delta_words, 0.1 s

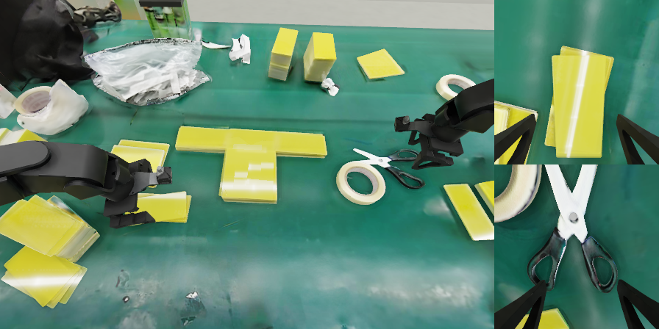R 448 470 305, -1 100 0, 24 0 97, 75. L -208 479 174, 26 96 4, 16 0 -99, 87. Base. Camera 525, 2 87 49, 100 -2 0

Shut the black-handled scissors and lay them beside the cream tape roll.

R right 2 away 1 tipaway 0 open 1 L down 1 away 2 tipaway 1 open 1 B500500500
